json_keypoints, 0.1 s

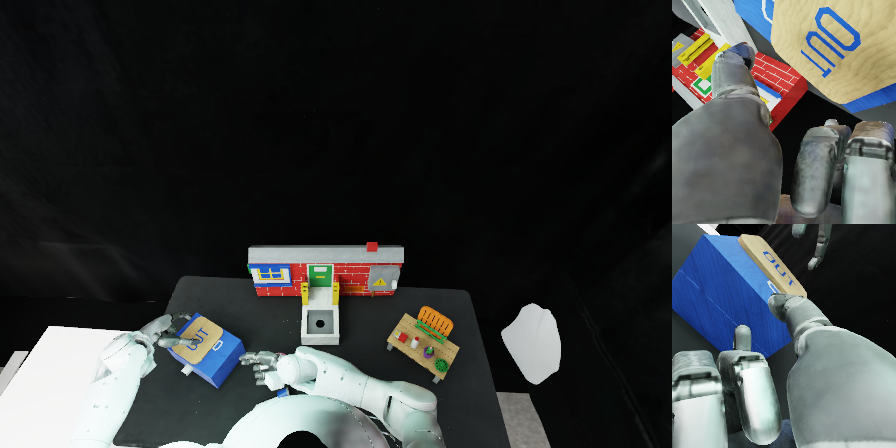R 359 234 104, -3 100 0, -1 0 100, 28, tips -52 -73 199, -49 -109 198, -26 -72 102, -8 -80 92, 10 -88 83. L 424 412 146, 18 -58 -79, 81 54 -21, 93, tips -58 46 195, -60 155 194, -23 77 100, -6 82 91, 13 89 80. Camera -47 -36 1183, 68 -1 -73, 2 -100 3
{"right": {"points": [362.1, 114.3, 103.6, 359.0, 234.3, 79.5, 358.7, 234.3, 127.8], "thumb": [-52.0, -72.7, 198.8], "index": [-48.9, -109.3, 197.9], "middle": [-26.1, -71.9, 102.4], "ring": [-8.2, -79.8, 91.7], "little": [9.7, -87.6, 83.0]}, "left": {"points": [401.5, 481.4, 240.7, 469.6, 442.3, 133.8, 377.5, 381.0, 157.4], "thumb": [-58.5, 45.9, 194.8], "index": [-59.9, 154.7, 194.0], "middle": [-23.0, 77.1, 99.9], "ring": [-5.7, 82.4, 90.5], "little": [13.3, 88.8, 80.0]}}

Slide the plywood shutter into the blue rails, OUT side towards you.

{"right": {"points": [362.1, 114.4, 103.8, 359.0, 234.3, 78.7, 358.7, 234.3, 128.7], "thumb": [-51.8, -73.1, 198.6], "index": [-48.7, -108.9, 197.8]}, "left": {"points": [387.5, 495.0, 245.7, 452.8, 465.9, 133.3, 358.4, 402.8, 154.1], "thumb": [-58.4, 46.2, 194.8], "index": [-59.7, 154.4, 194.1]}}
